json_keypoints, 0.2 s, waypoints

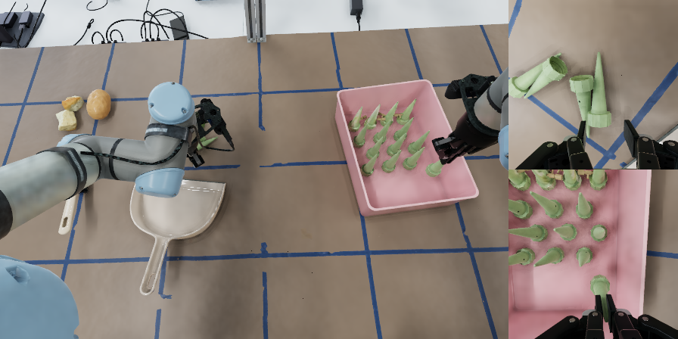R 497 -421 122, 0 0 -100, 10 -99 0, 9. L 583 185 42, 21 14 -97, -82 -51 -25, 48. Camera 177 -14 797, 42 3 -91, -2 -100 -5
{"right": {"points": [496.6, -421.2, 242.0, 495.1, -406.3, 122.0, 498.1, -435.6, 121.9]}, "left": {"points": [557.7, 169.1, 158.0, 555.4, 167.9, 33.2, 611.4, 202.7, 50.5]}}

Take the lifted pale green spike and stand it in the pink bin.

{"right": {"points": [496.3, -420.5, 203.2, 495.0, -410.2, 83.2, 497.0, -430.1, 83.2]}, "left": {"points": [561.0, 172.4, 139.1, 559.2, 171.7, 14.4, 614.8, 206.6, 31.9]}}
